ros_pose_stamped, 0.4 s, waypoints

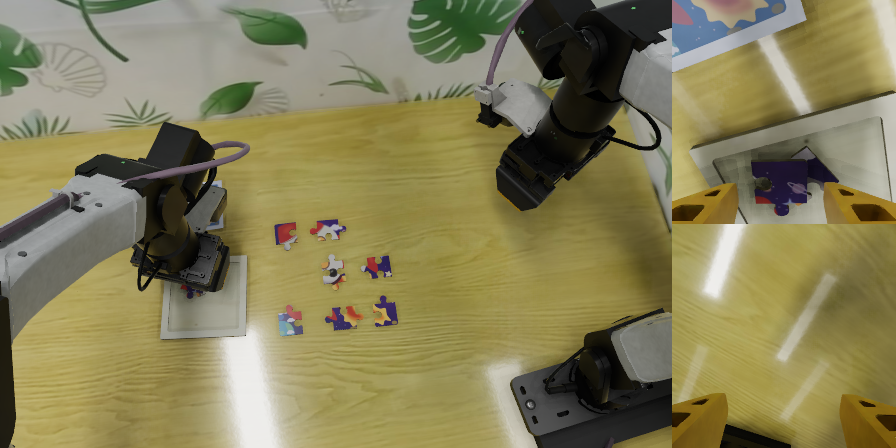R 233 -294 142, 0 0 -100, 43 -90 -1, 55. L 276 134 29, 2 -1 -100, -49 -87 0, 42. Camera -14 23 753, 38 -11 -92, -28 -96 0
right_pose: {position: {x: 0.2327, y: -0.2936, z: 0.1419}, orientation: {x: -0.975, y: -0.221, z: 0.001, w: 0.002}}
right_gripper: {position: 0.0554}
left_pose: {position: {x: 0.2759, y: 0.1336, z: 0.0292}, orientation: {x: 0.967, y: -0.253, z: 0.012, w: 0.003}}
left_gripper: {position: 0.0420}

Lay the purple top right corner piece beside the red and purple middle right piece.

right_pose: {position: {x: 0.2330, y: -0.2934, z: 0.1419}, orientation: {x: -0.975, y: -0.221, z: 0.002, w: 0.003}}
right_gripper: {position: 0.0562}
left_pose: {position: {x: 0.2723, y: 0.1351, z: 0.0172}, orientation: {x: 0.967, y: -0.253, z: -0.007, w: -0.002}}
left_gripper: {position: 0.0419}
